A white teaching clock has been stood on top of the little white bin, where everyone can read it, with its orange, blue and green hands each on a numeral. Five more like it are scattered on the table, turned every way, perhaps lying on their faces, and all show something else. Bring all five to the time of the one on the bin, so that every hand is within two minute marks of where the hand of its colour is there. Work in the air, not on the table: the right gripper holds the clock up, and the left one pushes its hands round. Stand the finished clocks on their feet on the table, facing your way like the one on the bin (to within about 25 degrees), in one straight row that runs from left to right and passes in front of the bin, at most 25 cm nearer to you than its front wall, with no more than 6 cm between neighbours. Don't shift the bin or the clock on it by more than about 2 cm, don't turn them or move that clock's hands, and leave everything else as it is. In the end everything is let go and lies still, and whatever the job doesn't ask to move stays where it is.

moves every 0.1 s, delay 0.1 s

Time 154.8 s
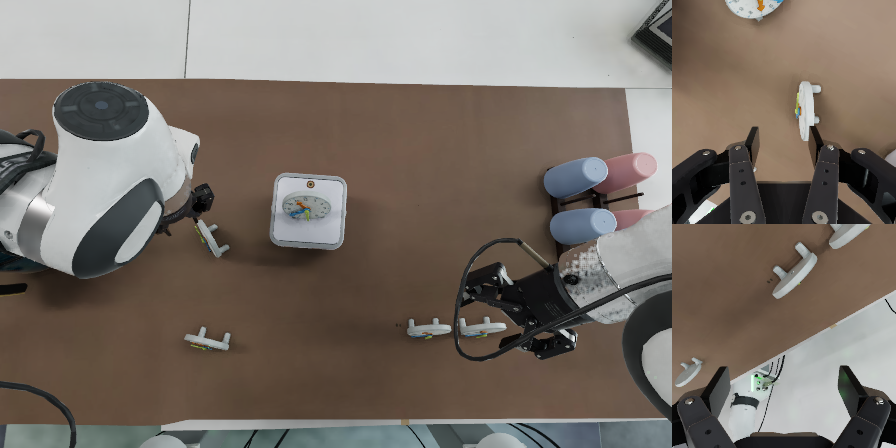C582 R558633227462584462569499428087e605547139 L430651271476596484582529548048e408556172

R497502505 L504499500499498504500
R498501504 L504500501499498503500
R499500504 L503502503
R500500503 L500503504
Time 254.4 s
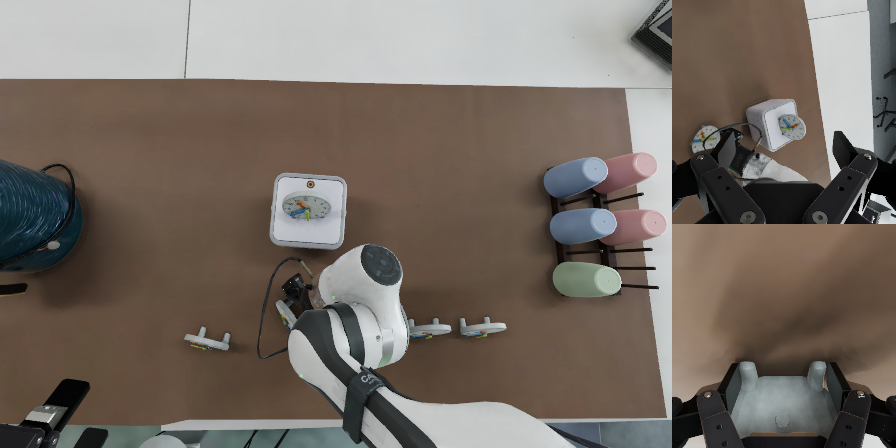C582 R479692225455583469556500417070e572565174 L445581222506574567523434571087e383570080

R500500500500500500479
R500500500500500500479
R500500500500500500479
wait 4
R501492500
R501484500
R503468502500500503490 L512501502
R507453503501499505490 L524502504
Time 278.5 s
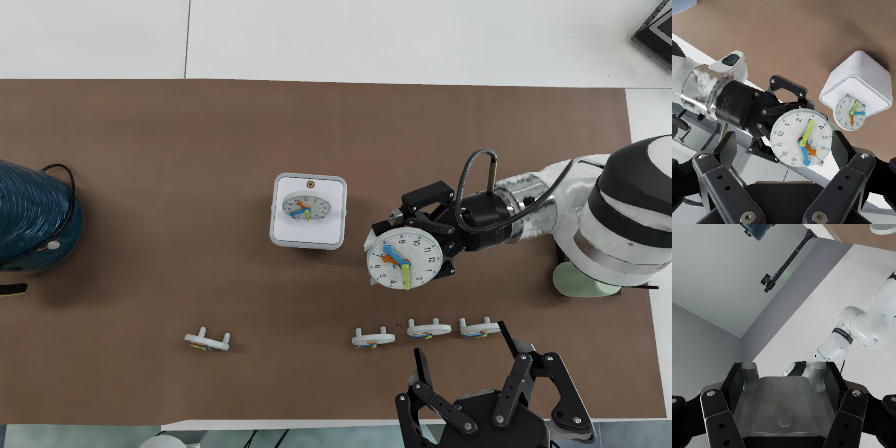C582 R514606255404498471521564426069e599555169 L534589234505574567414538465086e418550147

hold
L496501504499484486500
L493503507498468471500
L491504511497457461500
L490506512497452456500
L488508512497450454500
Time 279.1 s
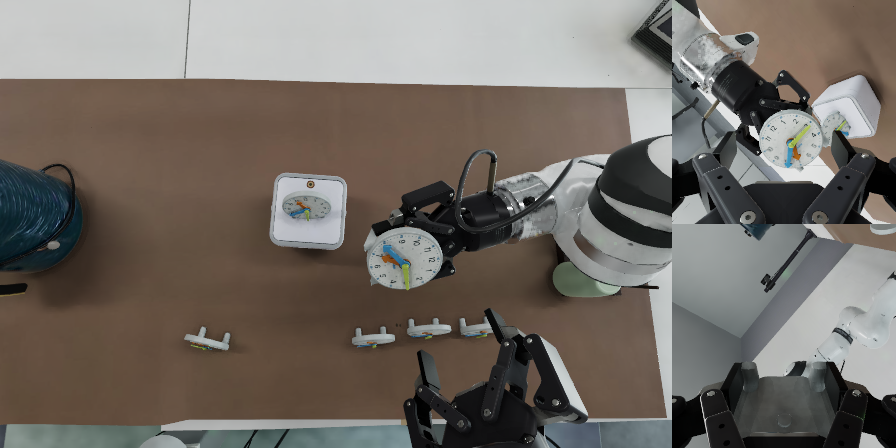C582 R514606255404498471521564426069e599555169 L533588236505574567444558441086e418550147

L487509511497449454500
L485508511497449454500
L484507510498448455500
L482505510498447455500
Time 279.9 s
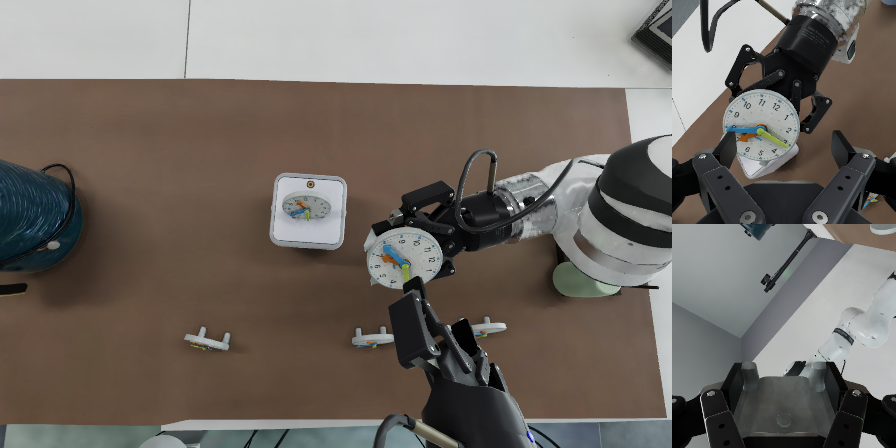C582 R514606255404498471521564426069e599555169 L529592243506575565576539448086e417550147

L484508509498447455500
L484508509498447455500
L485509509498447455500
L486511511499456463500e501499489
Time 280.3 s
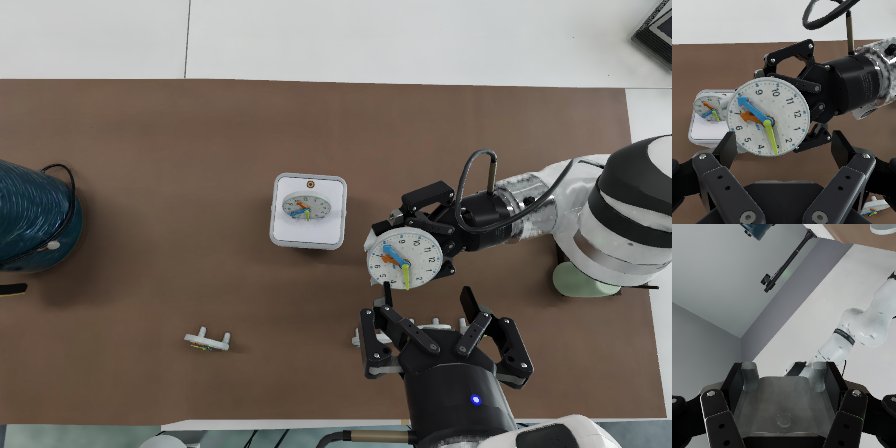C582 R514606255404498471521564426069e599555169 L527594247506576565600493499086e417549146

L487513513500465471500e500499494
L490515513501479483500
L494515514501489491500
L498512509501496496500
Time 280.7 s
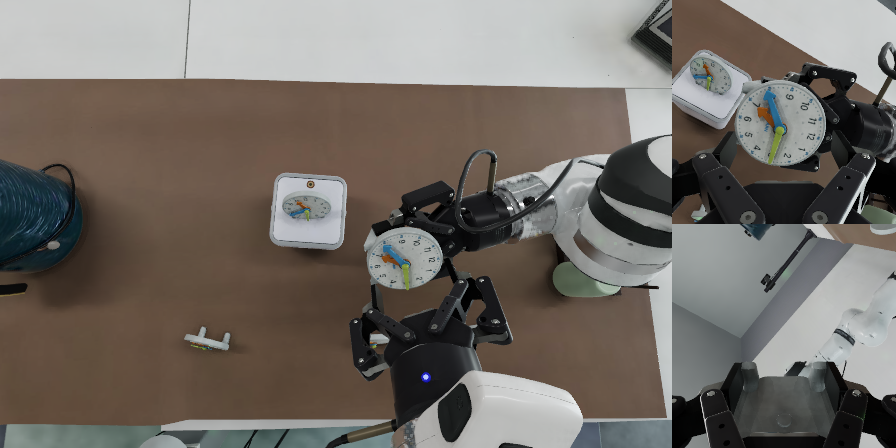C582 R514606255404498471521564426069e599555169 L524597250504575566588466533086e417549146

L500510506
L502508504
L502507503
L502507502
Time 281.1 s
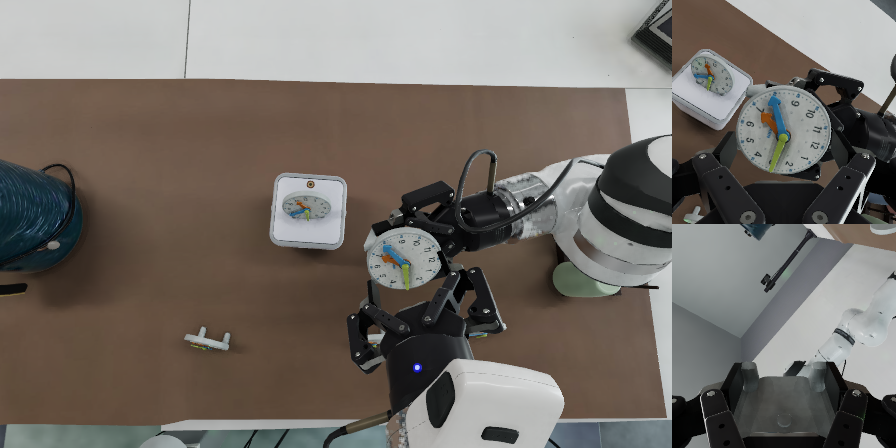C582 R514606255404498471521564426069e599555169 L523598251504575566586464536086e417549147

L502507502
L501506502
L500504502
L500502501
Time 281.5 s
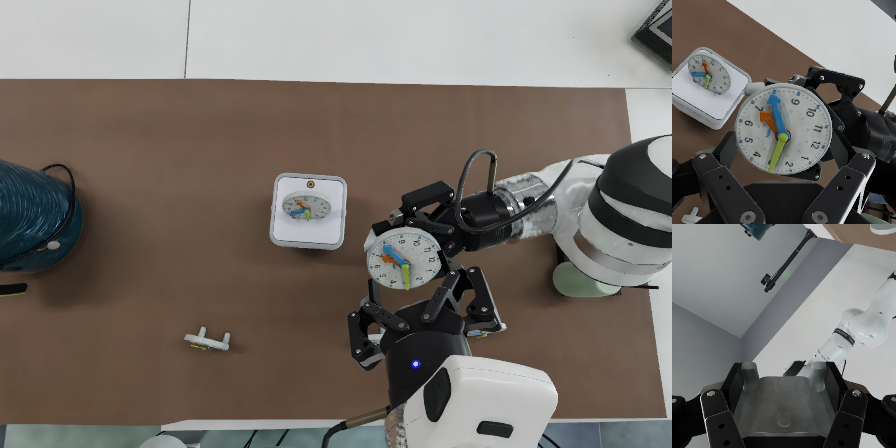C582 R514606255404498471521564426069e599555169 L523599252505575566586463535086e417549147

hold
hold
hold
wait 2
L500499500500500500463
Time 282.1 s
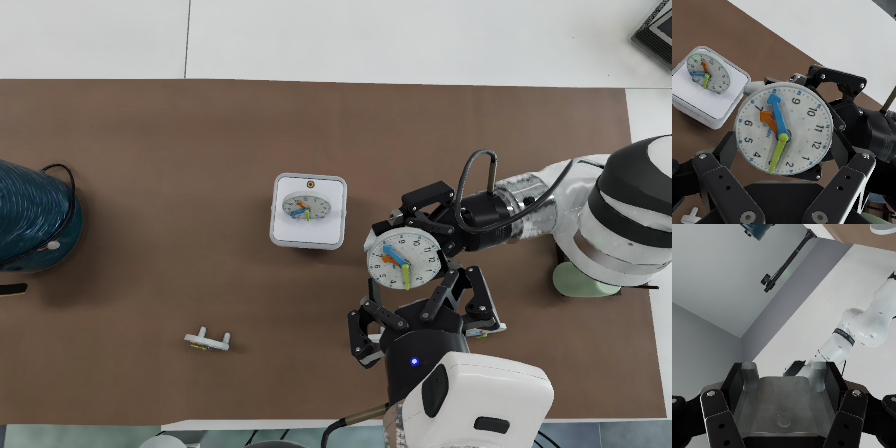C582 R514606255404498471521564426069e599555169 L523600252505575566586463535086e417550147

L499499500500500500463
L499499500501514513463
L499499500502528525478
L499499500502539536493
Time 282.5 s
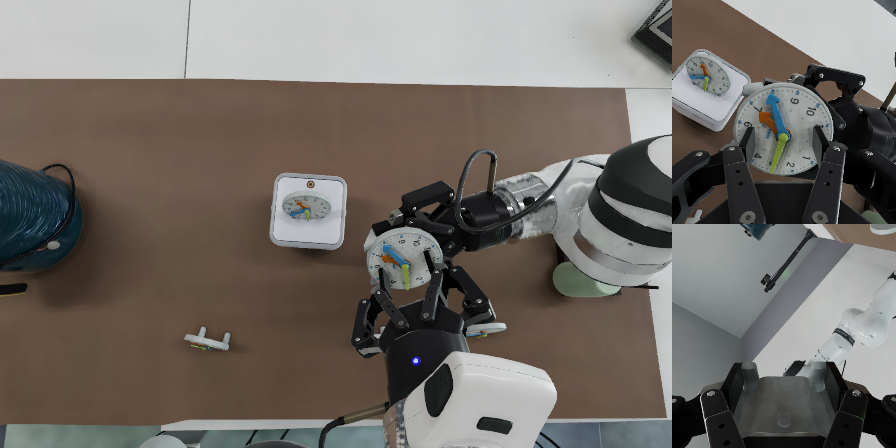C582 R514606255404498471521564426069e599555169 L523600252505575566590468529052e417550147

L499499500503544540500
L499499500503546542500
L499500500503547542500
L499500500503547543500
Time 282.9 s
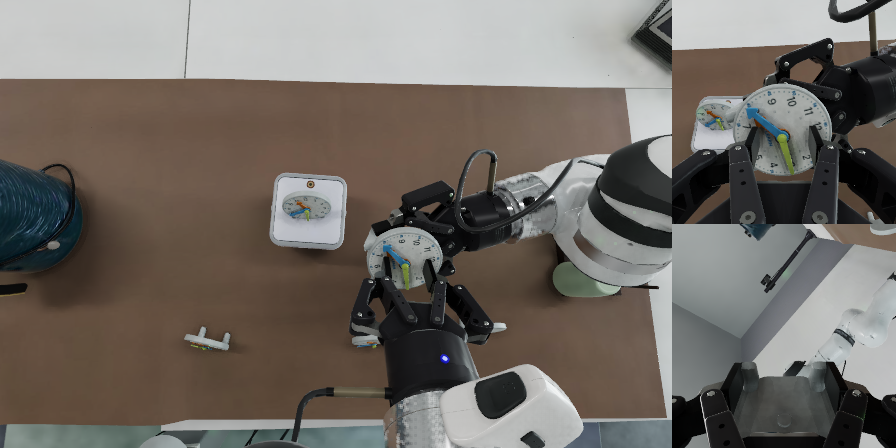C582 R514606255404498471521564426069e599555169 L523599252505574567599507485048e417550147

L499500500503547543500
L499500499502547543500
L499500499502547543500
L499501499502547543500
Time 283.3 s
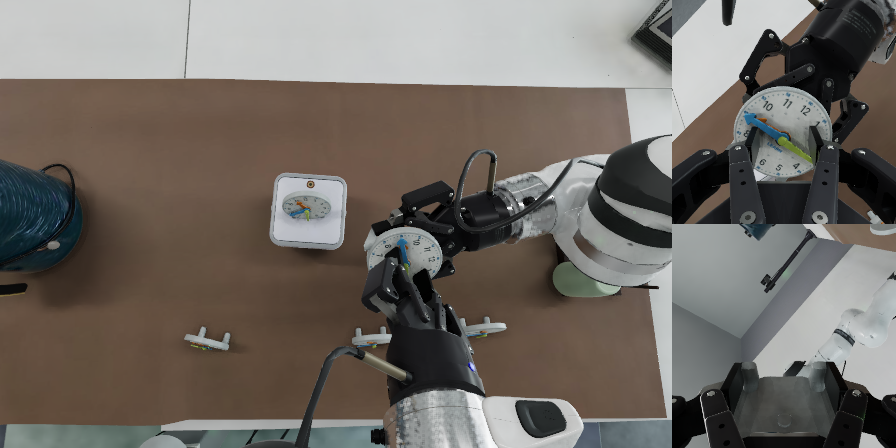C582 R514606255404498471521564426069e599555169 L524599252505574567568546444048e417550147

L498501499502547543500
L498501499502547543500
L498501499502547543500
L498501499502540537500
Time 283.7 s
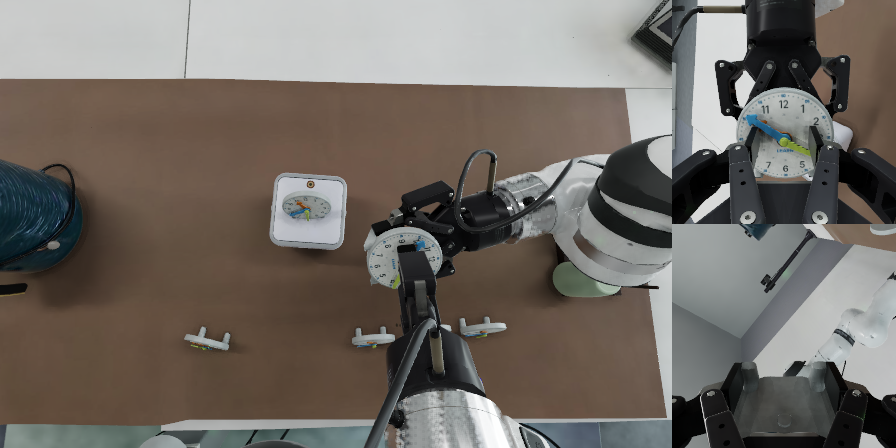C582 R514606255404498471521564426069e599555169 L524599253506574568509567426048e417550147

L498501499501533531500
L497501499500521520500
L497501499500512512500
L497501499499505506537
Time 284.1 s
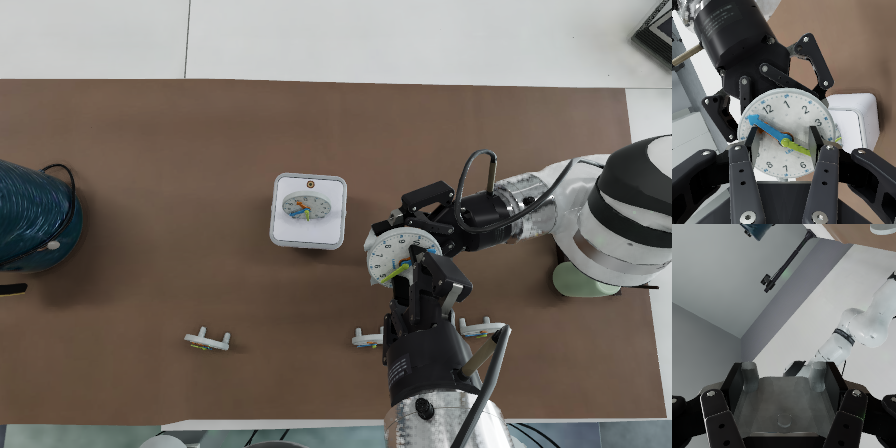C582 R514606255404498471521564426069e599555169 L524599252506573568467565432048e417550147

L497501499499503504537
L497501500499502503537
L497501499499501503525
L497501499499501502513
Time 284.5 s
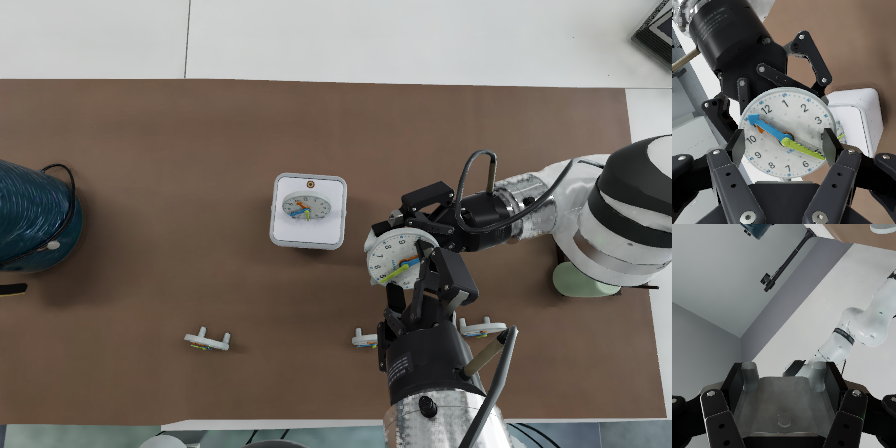C582 R514605255404498471521564426069e599555169 L524599253506574567462564433078e417550147

L499501498
hold
hold
hold
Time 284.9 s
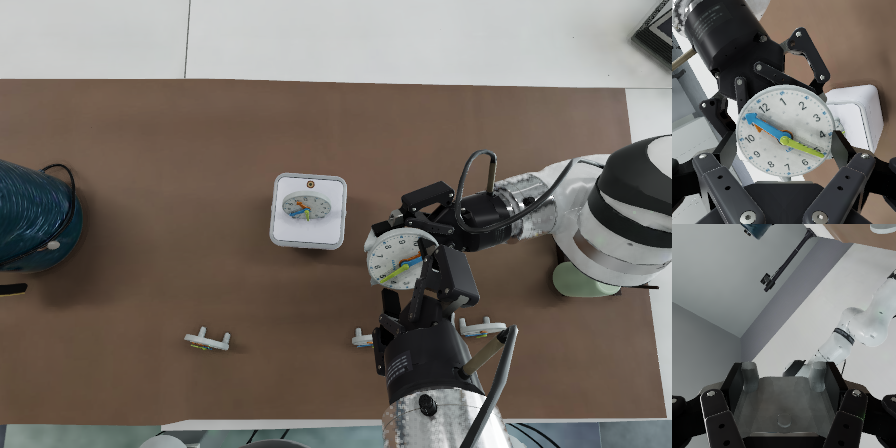C582 R514605255404498471521564426069e599555169 L523599253506574567461564434085e417550147

hold
hold
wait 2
L499499500501516515500
L499499500502532529500
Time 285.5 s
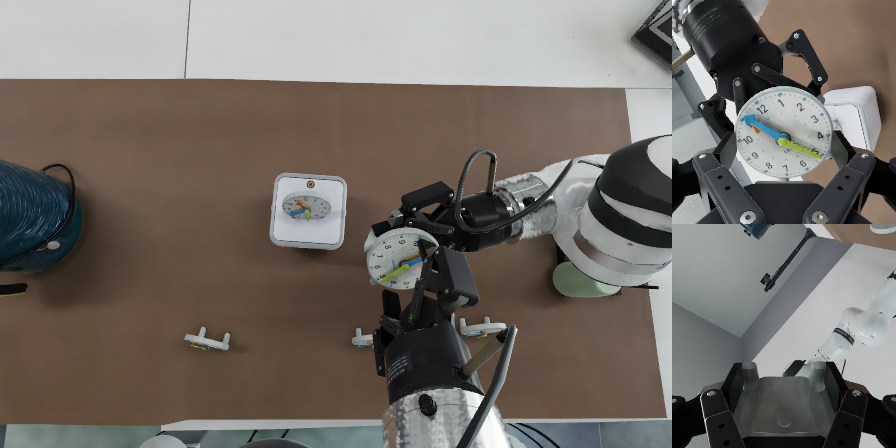C582 R514605255404498471521564426069e599555169 L524599252506574567461563433085e417550147

L499499500503545540500
L500498500503550545500
L500498501504552547500
L500497501504553547500
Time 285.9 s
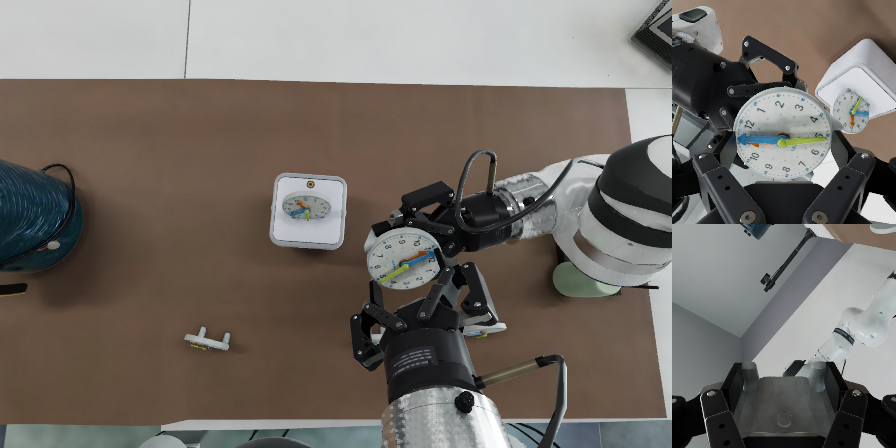C582 R514605255404498471521564426069e599555169 L523600252506575566414537465085e417550147

L500497501503536532500
L500497502502520518500
L501497501502508507482
L501496501502503503482
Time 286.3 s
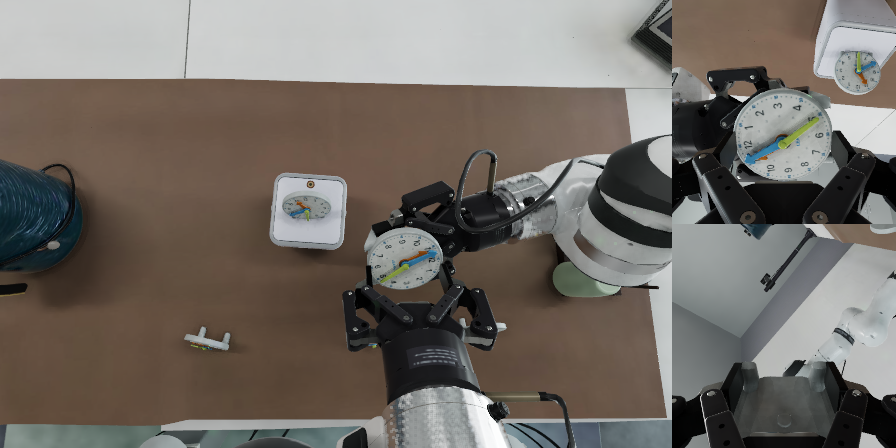C582 R514605255404498471521564426069e599555169 L523600252506575566400507501085e417550147

L501496502501501501482
L500496502
L500496503
L500496503
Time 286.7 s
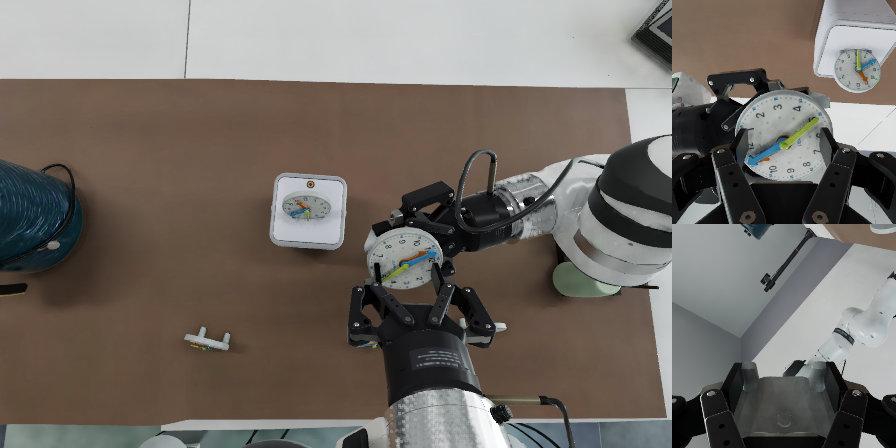C582 R514605255404498471521564426069e599555169 L524600252506575566400505503067e417550147

L500497502
L500498502
hold
hold
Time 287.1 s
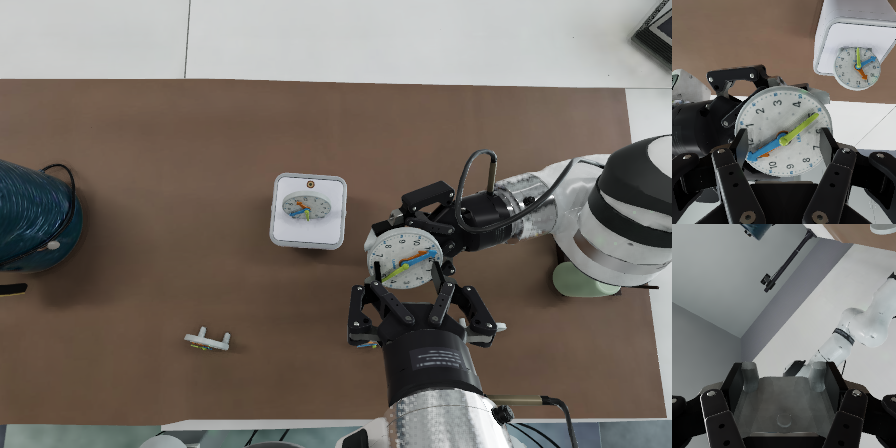C582 R514606255404498471521564426069e599555169 L524599252506575566400505503067e417550147

hold
hold
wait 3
L501501500499485487500
L501501500498471473500
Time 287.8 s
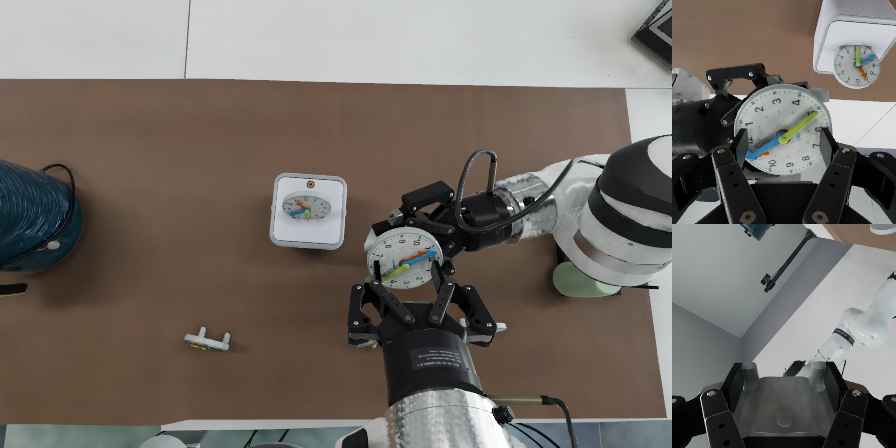C582 R514606255404498471521564426069e599555169 L523599252505574567400506501067e417550147

L502501500498459463500
L502501500497455458500
L502501499497453457500
L502501499497452456500
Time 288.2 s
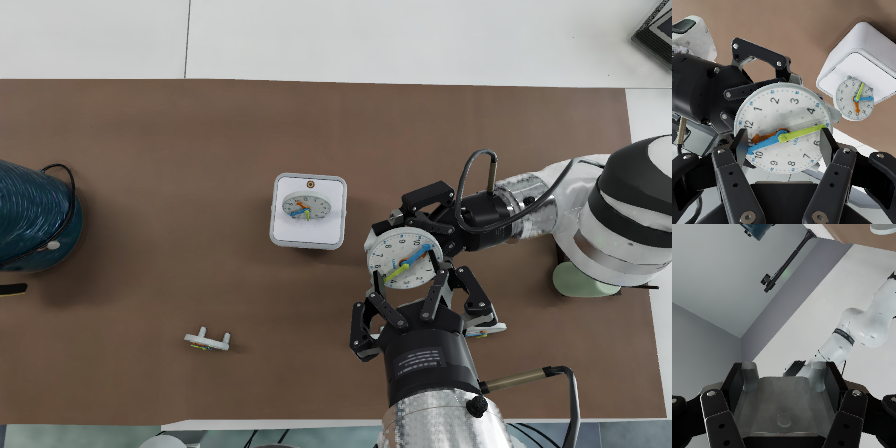C582 R514606255404498471521564426069e599555169 L523599252505574567416539463067e417550147

L502502499497452455500
L502502499497452455500
L502502499497452455500
L502502499497452455500
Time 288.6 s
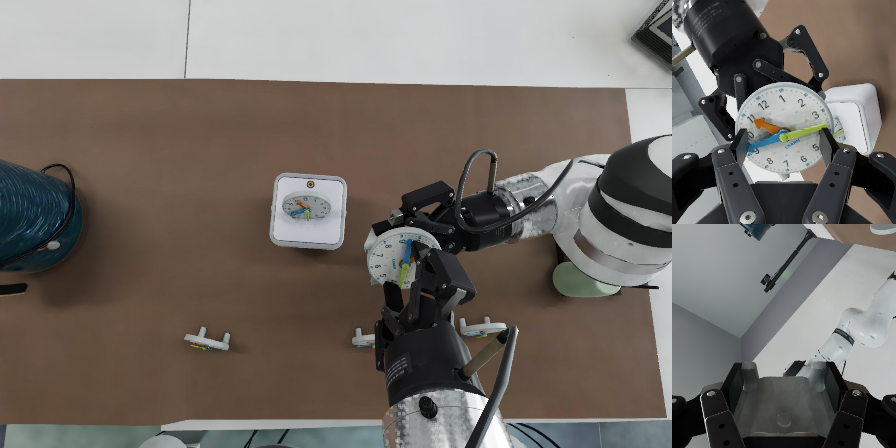C582 R514606255404498471521564426069e599555169 L523599253504574567470565430067e417550147

L502502499497459462500
L503502499498467468500
L503502499498480480500
L503502499499489488500
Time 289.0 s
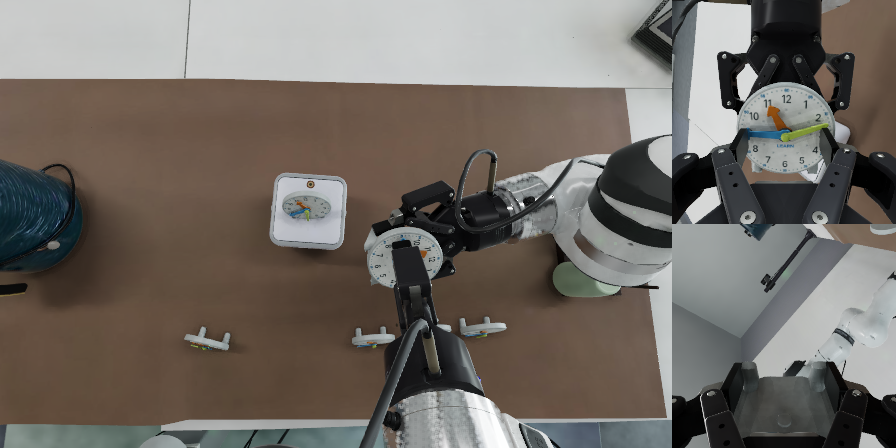C582 R514606255404498471521564426069e599555169 L523599253504574567521565427067e417550147

L503502499499495494520
L503502499499498496520
L503502499500499497519
L503502499500499498508
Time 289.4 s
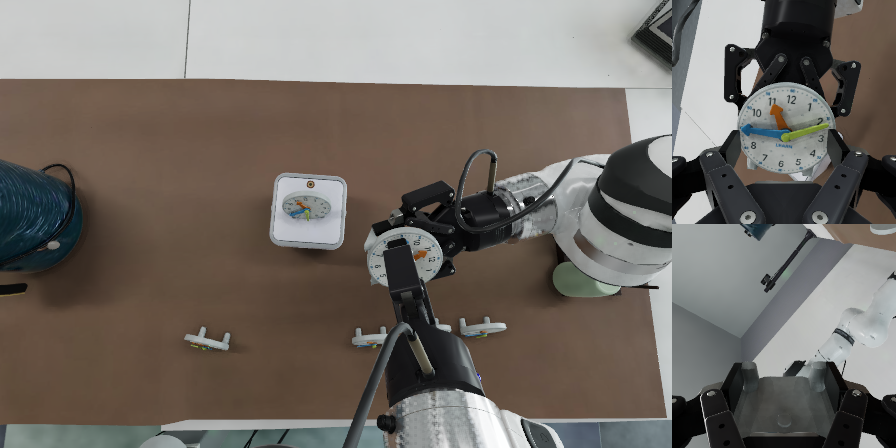C582 R514606255404498471521564426069e599555169 L523599252504574567533562429083e417550147

L502502499
L501502500
hold
L499501502
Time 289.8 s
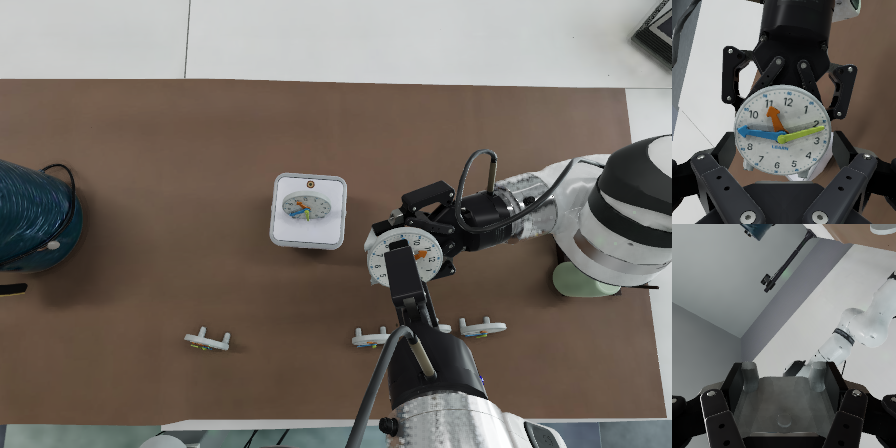C582 R514606255404498471521564426069e599555169 L523599252505574567535562429087e417550147

hold
hold
hold
L500498497499483484500
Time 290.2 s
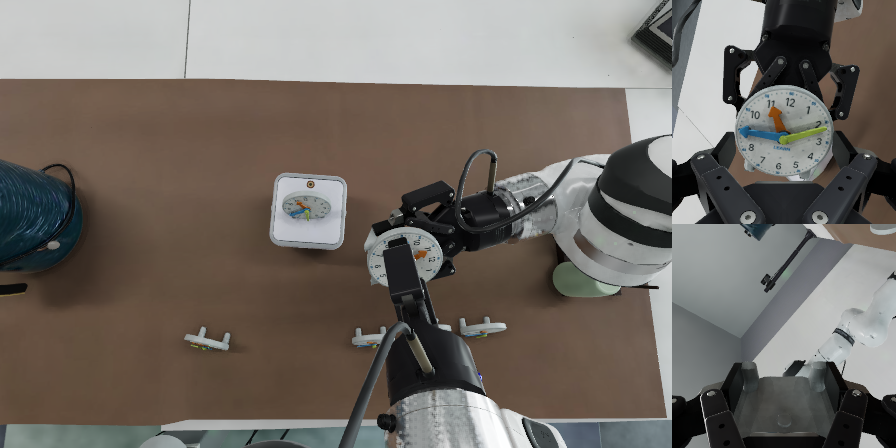C582 R514606255404498471521564426069e599555169 L523599252505574567535561429087e417550147

L500495495498466469500
L499496495497452457500
L497496495496449455500
L496496496497461466500
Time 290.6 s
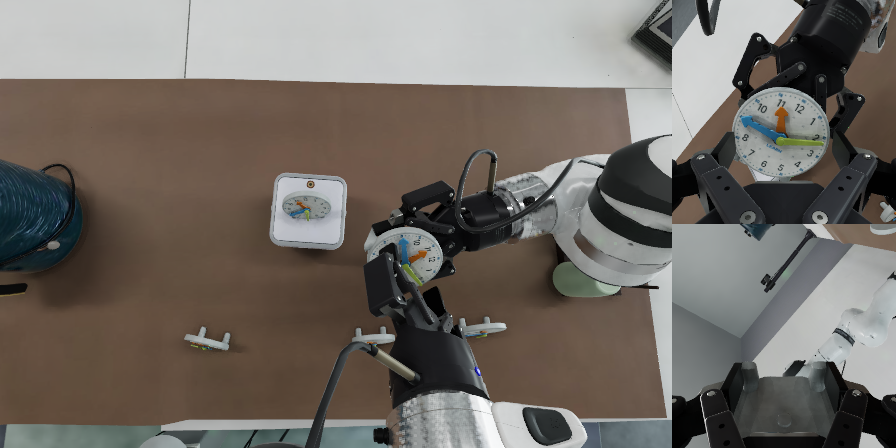C582 R514606255404498471521564426069e599555169 L524599252506574567566547442087e417550147

L496496497497459465489
L496496497497454460489
L496496497498464469489
L496496497499478482500
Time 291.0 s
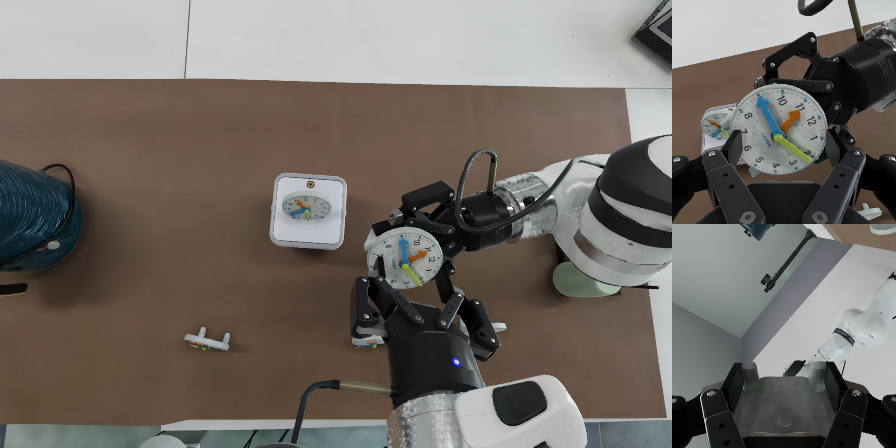C582 R514606255404498471521564426069e599555169 L524599252506574566598507484076e417550147

L495496498500490492474
L495496498500496497474
L495496497500497499474
L495497496500498500489e501499492
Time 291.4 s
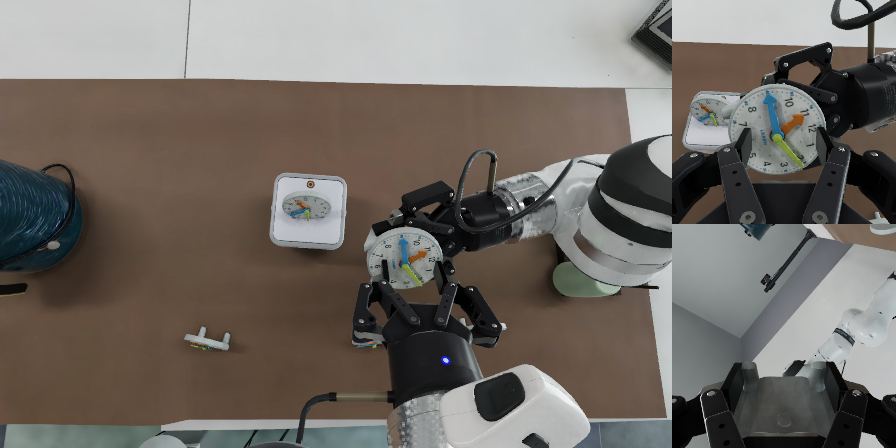C582 R514606255404498471521564426069e599555169 L524599252506574567600495496056e417550147

L495497496
L495497495
L496497496
L495497497
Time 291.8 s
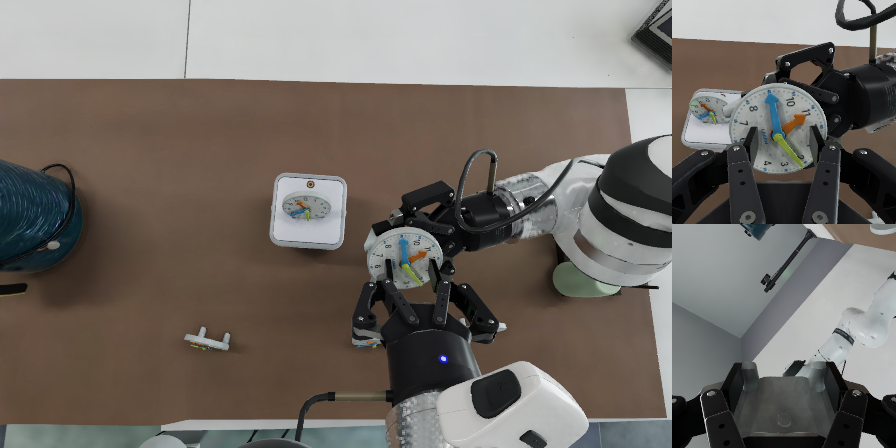C582 R514606255404498471521564426069e599555169 L524599252507575566600494497050e417550147

L495498498
L496501498
L497502499
L499503500
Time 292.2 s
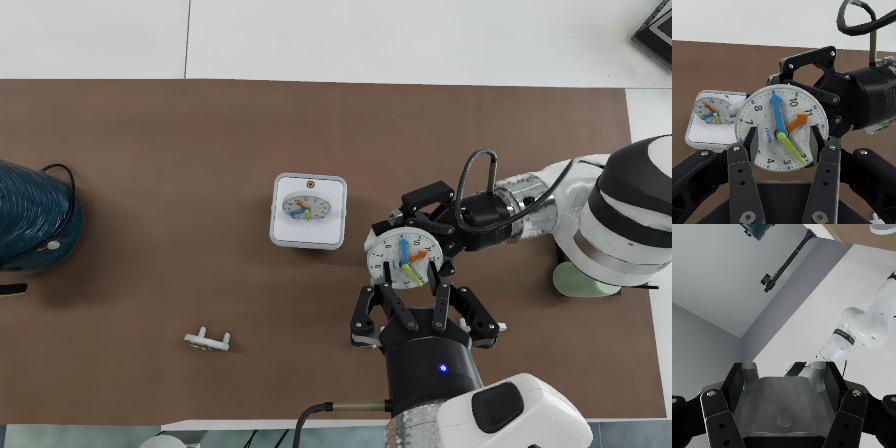C582 R514606255404498471521564426069e599555169 L523597251506574567600494498050e417549145

L500503500
hold
hold
hold
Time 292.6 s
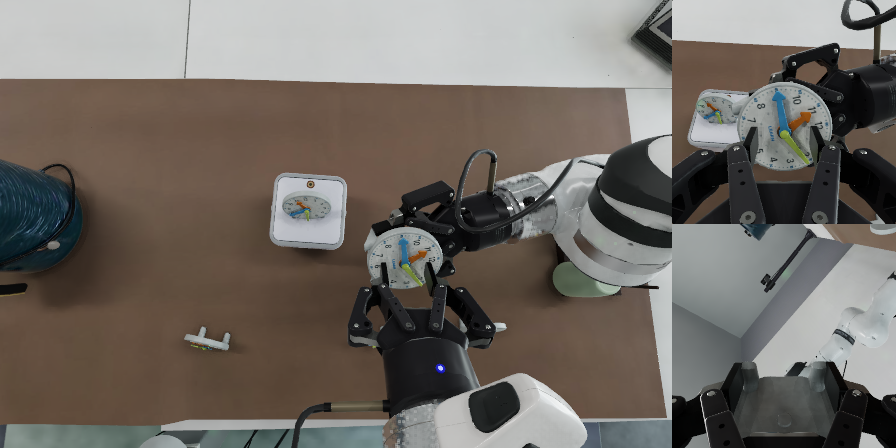C582 R514606255404498471521564426069e599555169 L523598251505574567600495498050e417549144

hold
hold
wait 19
L501499501501515513500
L501499501502530527500
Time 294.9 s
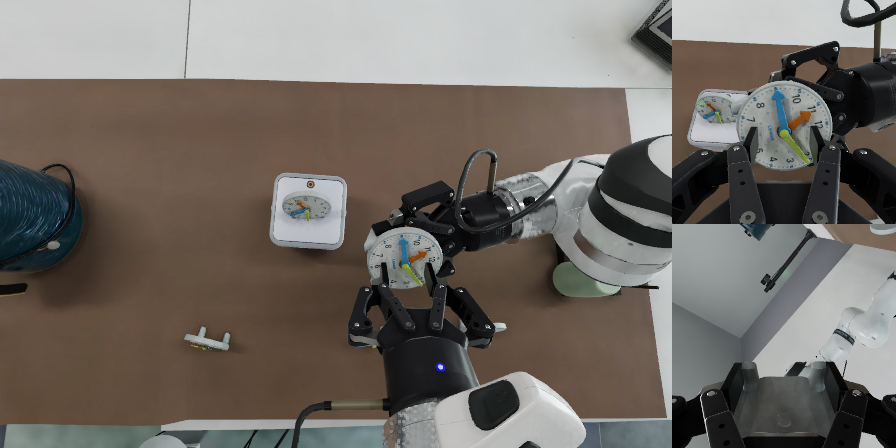C582 R514606255404498471521564426069e599555169 L523599251505574567600497496050e417549145

L501498501502541536500
L501498501503545540500
L500498501503546542500
L499499501503547543500
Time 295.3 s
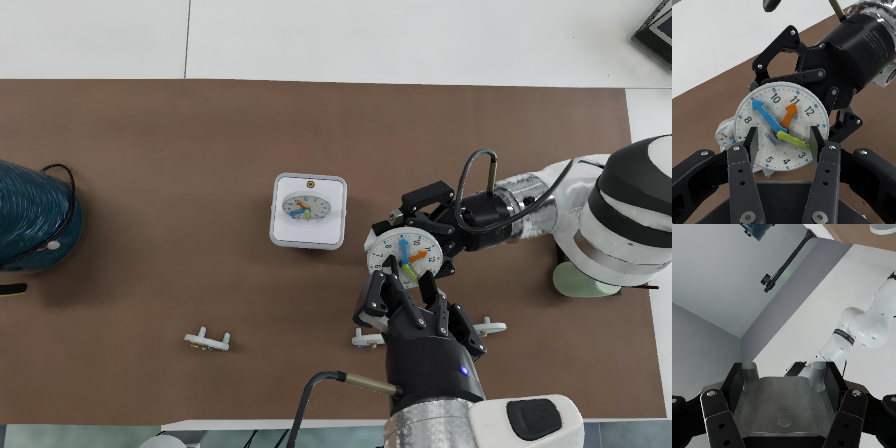C582 R514606255404498471521564426069e599555169 L523598251505575566589527462050e417549145

L499499501503547543500
L498498501504547543500
L498498501504547543500
L497498501504547543500
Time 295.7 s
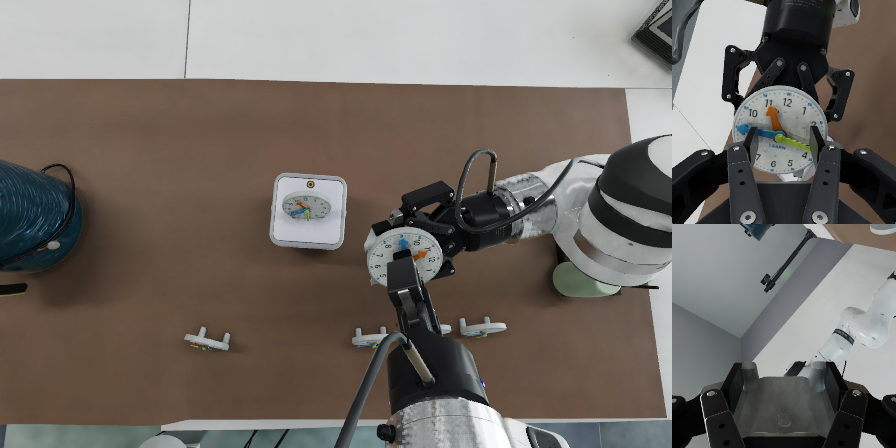C582 R514606255404498471521564426069e599555169 L524598251506575566531562428050e417549146

L497498501504547543500
L497498501504547544500
L497498501504547544500
L497498501504547544500
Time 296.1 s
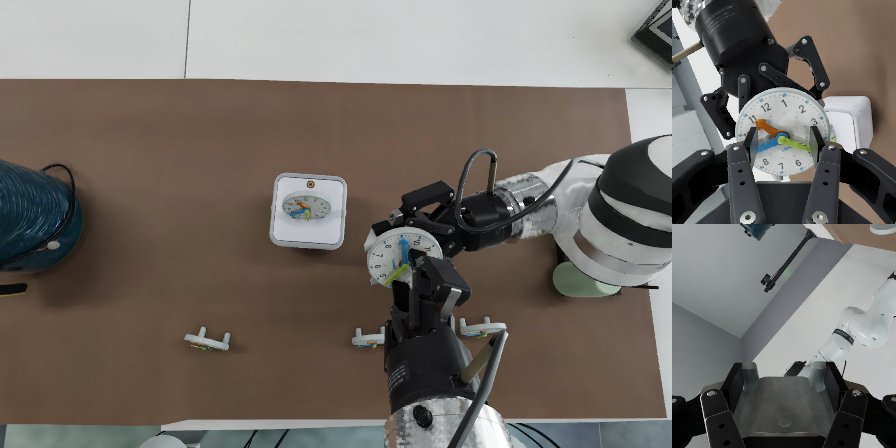C582 R514606255404498471521564426069e599555169 L524598251507575566463564432050e417549146

L498498501503540537500
L498497502503532530500
L498497502502519518500
L498497502502510510500
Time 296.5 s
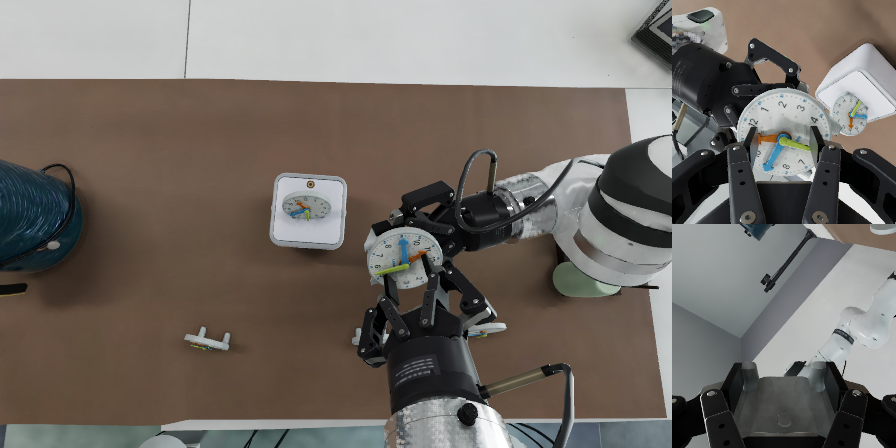C582 R514606255404498471521564426069e599555169 L524599251506575566421545457050e417549146

L498497502501503504500
L498497502
L497497502501500501515
L497497502501500501515
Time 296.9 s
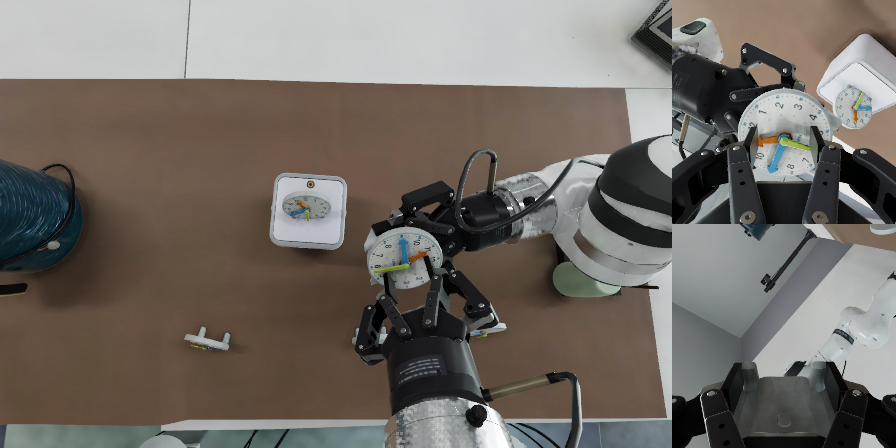C582 R514606255404498471521564426069e599555169 L524599251507575566415539465050e417549146

L497498502501500501515
L498498501
L499498500
hold
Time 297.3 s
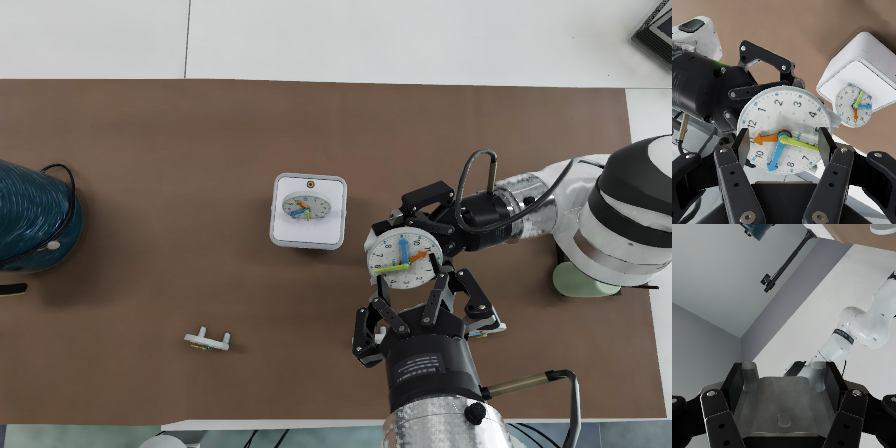C582 R514606255404498471521564426069e599555169 L524598251506575566415538465065e417549146

hold
hold
hold
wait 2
L499490492501499500521
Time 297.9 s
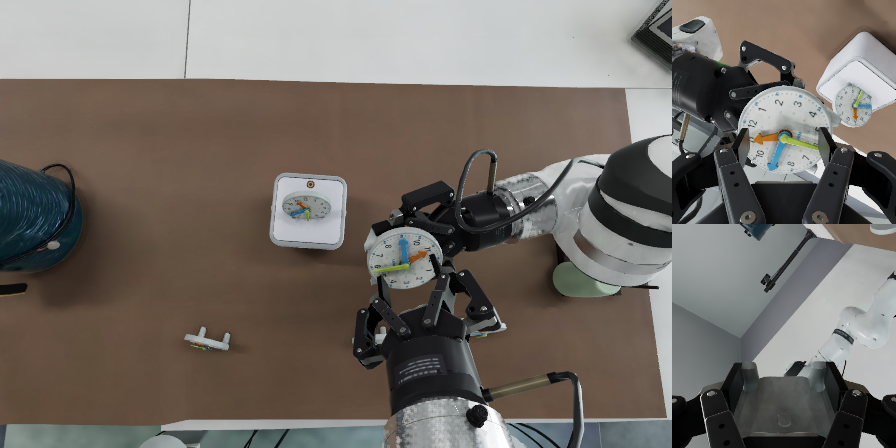C582 R514606255404498471521564426069e599555169 L524598251506575566414538465065e417549146

L500481483501499500521
L511476468501499500520
L520473455501499501508
L526477451
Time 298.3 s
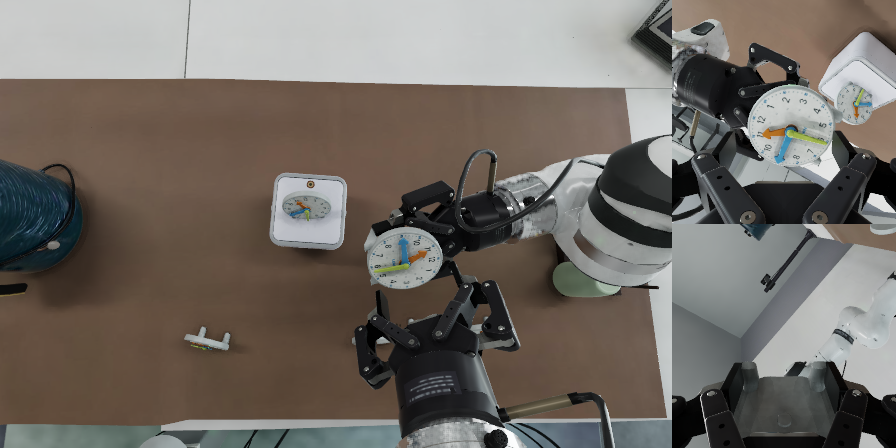C582 R514606255404498471521564426069e599555169 L526594247506574567414538466086e417549145

L528482454
L520490472
L514498488498499497500
L508504500497500497500
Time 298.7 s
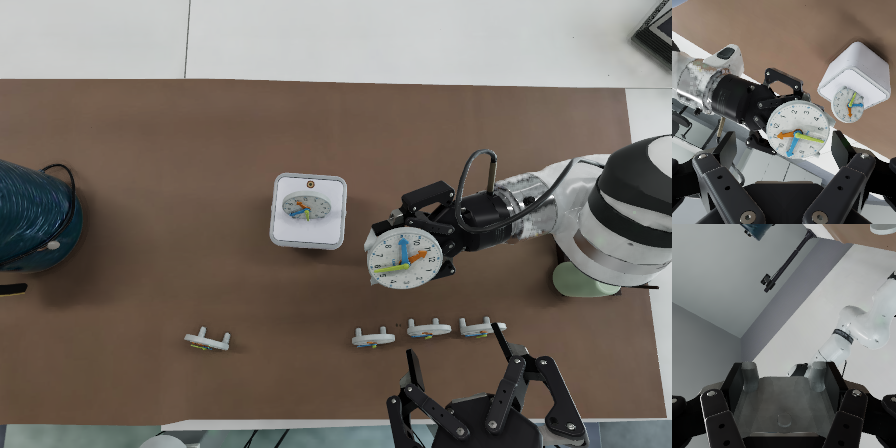C582 R514606255404498471521564426069e599555169 L532587233504573569413537466086e418549143

L506507505497500497500
L505506504497500498500
L505505502
L505502501
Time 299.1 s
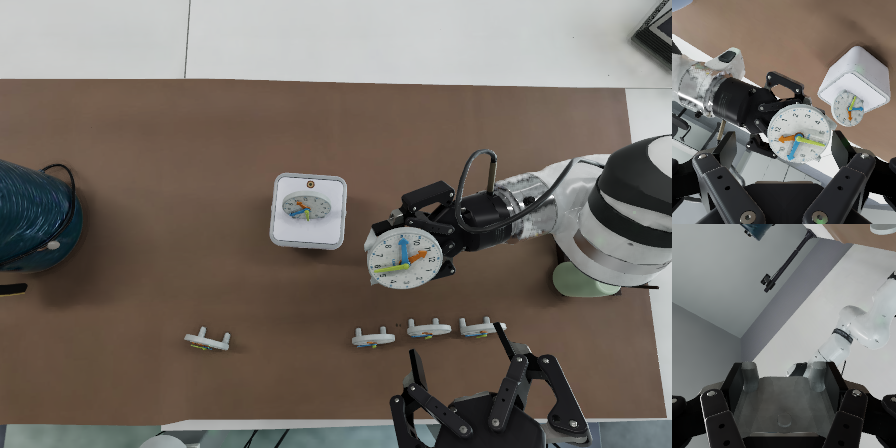C582 R514606255404498471521564426069e599555169 L533588234505574567414537465086e418550145

L504501499
L502500498
hold
L498499500
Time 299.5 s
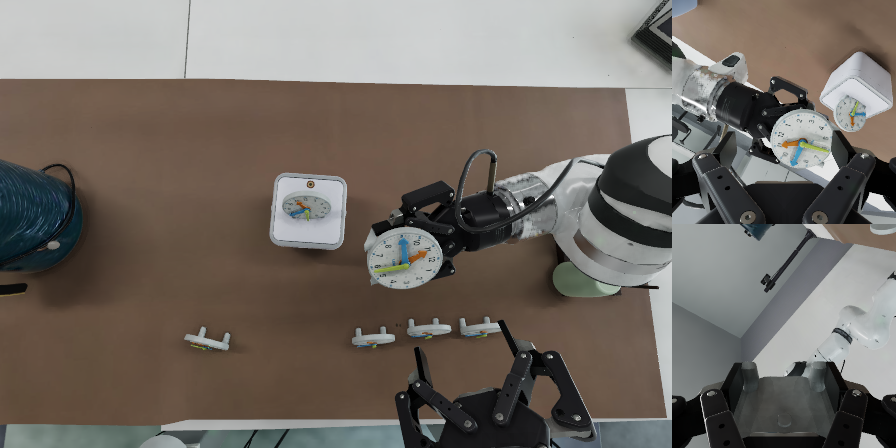C582 R514606255404498471521564426069e599555169 L534589234506575566414538465086e419550147

L497499500
L497500501
L498500500
hold
